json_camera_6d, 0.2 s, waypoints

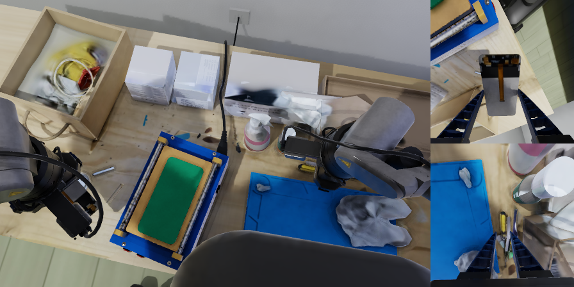R 243 56 824, -2 23 97, 24 -95 22, 29. L -306 90 707, -10 30 95, -71 65 -28, 72. Camera 848, 0 -32 -95
{"right": {"position": [0.243, 0.056, 0.824], "rotation": [-0.972, -0.234, 0.039, 0.236, -0.946, 0.223], "gripper": 0.029}, "left": {"position": [-0.306, 0.090, 0.707], "rotation": [0.700, 0.699, -0.146, -0.707, 0.650, -0.279], "gripper": 0.072}}

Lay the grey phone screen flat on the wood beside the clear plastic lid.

{"right": {"position": [0.243, 0.056, 0.824], "rotation": [-0.972, -0.233, 0.039, 0.236, -0.946, 0.222], "gripper": 0.028}, "left": {"position": [-0.334, 0.118, 0.705], "rotation": [0.887, 0.450, -0.104, -0.459, 0.836, -0.301], "gripper": 0.062}}
